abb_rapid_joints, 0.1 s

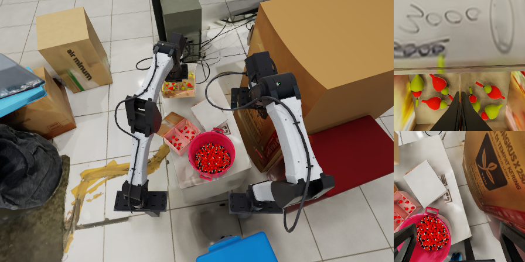R joints 15 77 99 -84 8 15, 276 -178 304, 48 -1 -88, -2 -100 0, 98. L joints -16 136 142 -78 -3 -17, 503 94 153, 30 -4 -95, 2 -100 4, 2. Camera -165 -15 914, 47 2 -88, 2 -100 -2
T_ROB_R: MoveAbsJ [15.2,77.3,98.6,-83.8,8.0,14.5], vmax, fine, tool0;
T_ROB_R: g_MoveTo 98.2;
T_ROB_L: MoveAbsJ [-16.3,136.1,142.1,-78.4,-2.8,-17.1], vmax, fine, tool0;
T_ROB_L: g_MoveTo 2.4;

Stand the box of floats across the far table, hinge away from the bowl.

T_ROB_L: MoveAbsJ [-14.5,141.7,141.3,-75.3,-4.5,-22.8], vmax, fine, tool0;
T_ROB_L: g_MoveTo 0.0;
